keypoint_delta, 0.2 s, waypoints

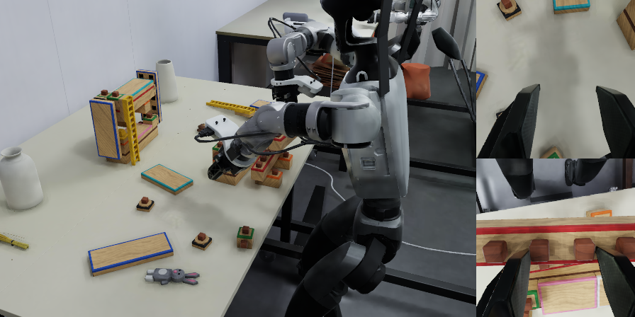R 128 491 1062, 15 98 -16, -50 -6 -86, 45. L -39 507 842, -43 77 48, 74 -1 68, 42. Camera 638, 0 49 87, 100 0 0

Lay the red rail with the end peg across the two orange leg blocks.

R491542466475499486526507562 L500500500497500497503500503
